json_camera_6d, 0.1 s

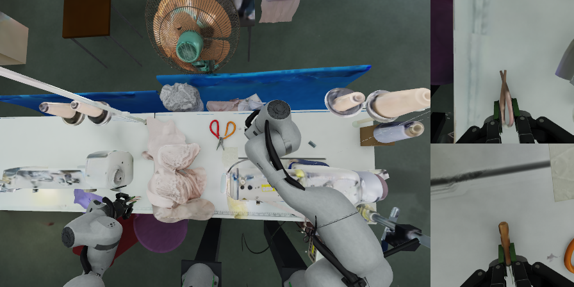R 199 -39 864, 2 19 98, -100 -4 3, 9. L -435 300 921, 17 -4 98, -30 -95 1, 20. Camera 902, -10 -5 -99
{"right": {"position": [0.199, -0.039, 0.864], "rotation": [-0.041, 0.982, -0.185, -0.999, -0.037, 0.028], "gripper": 0.009}, "left": {"position": [-0.435, 0.300, 0.921], "rotation": [-0.937, 0.301, 0.178, -0.304, -0.953, 0.014], "gripper": 0.020}}

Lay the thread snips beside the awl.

{"right": {"position": [0.203, -0.040, 0.867], "rotation": [-0.043, 0.983, -0.177, -0.999, -0.038, 0.032], "gripper": 0.000}, "left": {"position": [-0.435, 0.300, 0.921], "rotation": [-0.936, 0.303, 0.177, -0.305, -0.952, 0.015], "gripper": 0.000}}
